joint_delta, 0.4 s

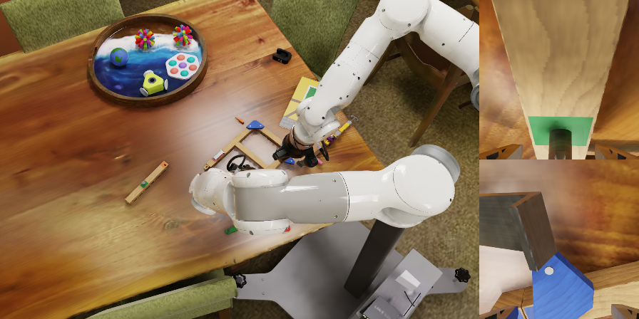R joints 14 -97 -36 -94 9 21 56, 360 89 43, 26 -5 -96, 22 98 1, 45. L joints -12 -38 67 -83 117 29 37, 374 184 21, 3 -70 -71, 100 4 0, 35. Camera -33 693 1204, 36 -36 -86, -71 -70 0

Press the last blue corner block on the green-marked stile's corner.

R496498495504496499496501 L507495496502498502494499
